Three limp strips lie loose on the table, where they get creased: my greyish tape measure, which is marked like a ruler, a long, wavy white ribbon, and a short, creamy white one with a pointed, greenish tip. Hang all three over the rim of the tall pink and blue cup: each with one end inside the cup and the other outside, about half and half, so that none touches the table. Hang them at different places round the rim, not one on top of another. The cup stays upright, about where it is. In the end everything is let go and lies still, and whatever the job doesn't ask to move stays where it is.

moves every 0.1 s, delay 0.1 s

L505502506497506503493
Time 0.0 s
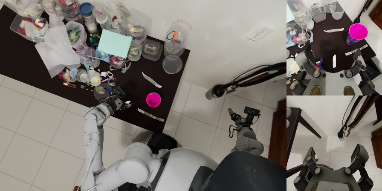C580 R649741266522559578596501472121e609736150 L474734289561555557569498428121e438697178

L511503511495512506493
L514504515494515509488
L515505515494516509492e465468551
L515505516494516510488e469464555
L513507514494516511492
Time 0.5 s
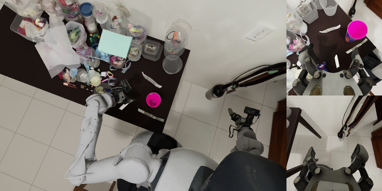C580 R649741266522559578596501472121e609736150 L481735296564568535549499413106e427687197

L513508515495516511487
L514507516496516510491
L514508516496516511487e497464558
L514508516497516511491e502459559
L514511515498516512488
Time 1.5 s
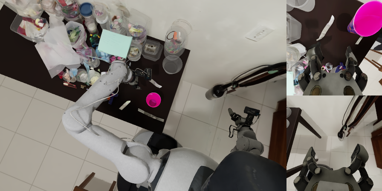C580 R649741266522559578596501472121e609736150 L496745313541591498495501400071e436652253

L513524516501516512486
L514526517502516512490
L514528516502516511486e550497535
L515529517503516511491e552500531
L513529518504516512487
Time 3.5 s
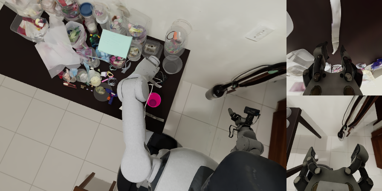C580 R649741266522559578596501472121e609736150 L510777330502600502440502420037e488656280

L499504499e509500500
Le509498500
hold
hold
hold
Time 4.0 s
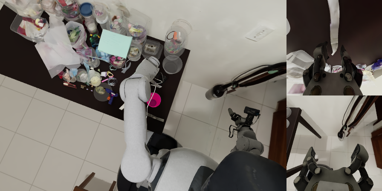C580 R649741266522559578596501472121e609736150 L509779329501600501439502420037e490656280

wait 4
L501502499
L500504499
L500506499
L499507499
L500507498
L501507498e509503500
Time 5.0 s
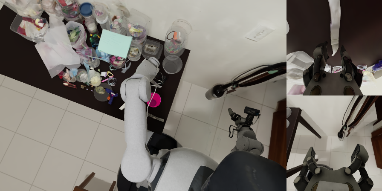C580 R649741266522559578596501472121e609736150 L509781330501600502439502420037e491658280

L501507498e510503500
L497505499
L497505499
L499506499
L500507498
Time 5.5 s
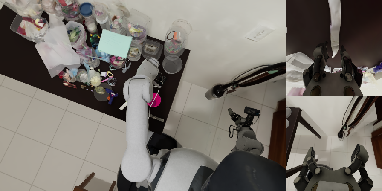C580 R649741266522559578596501472121e609736150 L509783330501600502439502420037e493659280

L500506498
L500505498
L501505499
L501505499e508503500
L501505498e508503500
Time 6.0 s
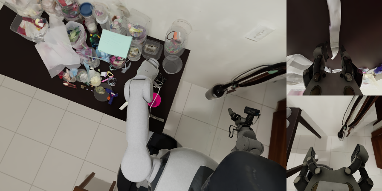C580 R649741266522559578596501472121e609736150 L510785330502600502440503420037e494661280

L498505499
L498505499
L499505498
L499505498
L499505498
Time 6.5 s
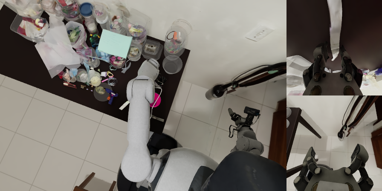C580 R649741266522559578596501472121e609736150 L510786330502600502439502420037e496662280

L500500500
L500500500
hold
L499501499
L499502498
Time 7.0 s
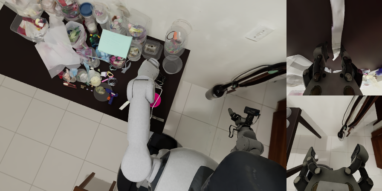C580 R649741266522559578596501472121e609736150 L510786331502600502440503420037e496662280

L499503498
L499502498500500500463
L499502499500500500463
L500502498500500500475
L499500501501500500489
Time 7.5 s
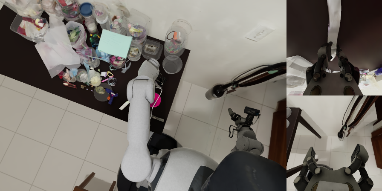C580 R649741266522559578596501472121e609736150 L510786330501600502439502421011e496662280

L499499501501500500490
L500499499500500500490
hold
hold
hold
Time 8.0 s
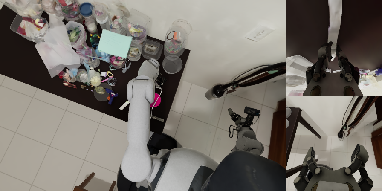C580 R649741266522559578596501472121e609736150 L510786330502600502439503421011e496661280

hold
hold
L499489500
L499477500
L500462502500497500490
L500453502500494500490
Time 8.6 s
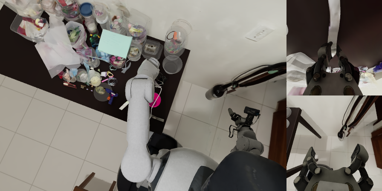C580 R649741266522559578596501472121e609736150 L510778329501600501441502420011e494654279

L501445503500493500490
L501442502500492500490
L501440502500492500490
L501440502500492500490
L501440502501492500490
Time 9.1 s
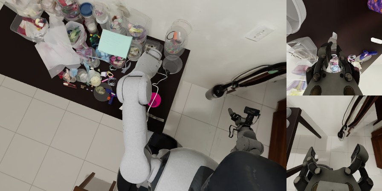C580 R649741266522559578596501472121e609736150 L510750329500600500453500412011e489633275

L501440502501492500490
L499443492500491500490
L498445484500490500490
L497462474500491500490
L496478469501492500490
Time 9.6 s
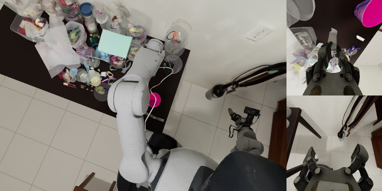C580 R649741266522559578596501472121e609736150 L509724324501600500469500405011e487616264

L495488464500493501490
L497492478500496501490
L497496478500497500490
L496499470500495500490
L495500463500495500490e502482478
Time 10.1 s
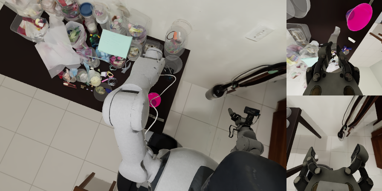C580 R649741266522559578596501472121e609736150 L508721309501600500478500402011e487605254

L497500476500497501490
L497500476500496501490
L497500474500496500490
L496500471500496500490
L497499478500497500490
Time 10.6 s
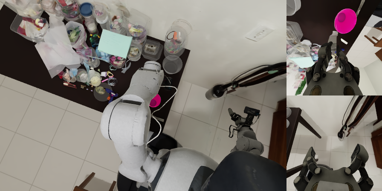C580 R649741266522559578596501472121e609736150 L506721295501600500485500401011e487600247

L497499485500498500490e494496492
L498500489e493497494
L499500489500498500490
L499500490
L499500493
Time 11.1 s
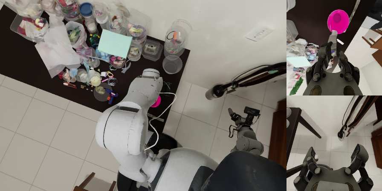C580 R649741266522559578596501472121e609736150 L505721288500600500488500401011e485597242

L499500494500499500490
L499500495
L499500495501499500490
L499500495501498501490
L499500495
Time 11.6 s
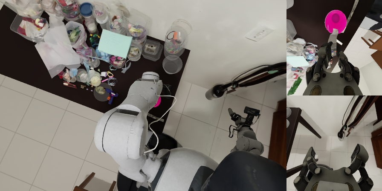C580 R649741266522559578596501472121e609736150 L505721285500600500491500400011e485596241

Le497500499
Le495501501
hold
hold
hold
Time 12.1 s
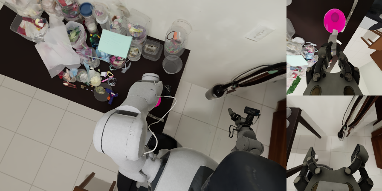C580 R649741266522559578596501472121e609736150 L505721285500600500491500400011e484597241

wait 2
L496508500
L491517500
L487525497
L487528497
L492530497
L496530497e493518525
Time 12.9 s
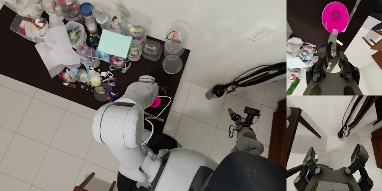C580 R649741266522559578596501472121e609736150 L500734285500600501491501400011e482601248

L499519498e493513516
L500516499
L501517502
L500518499
L500513500
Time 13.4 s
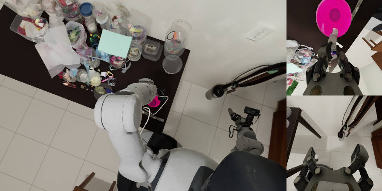C580 R649741266522559578596501472121e609736150 L500742284499600500491500400011e481607256

L500510500
L500509501
L500508501
L500507501
L501506501
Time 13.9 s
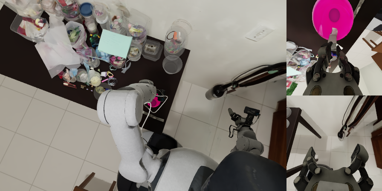C580 R649741266522559578596501472121e609736150 L500746284499600500491500400011e482610259

L501506501
L500506501
L500505501e496505504
L500503501e495503502
L500501502
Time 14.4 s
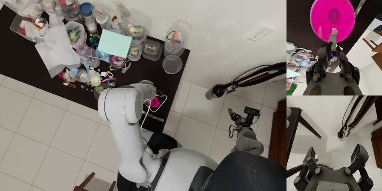C580 R649741266522559578596501472121e609736150 L500748284500600500491500400011e482611260

L500500502
hold
hold
L500500501500501500526
L500500500500501500526
L500500500499500499521
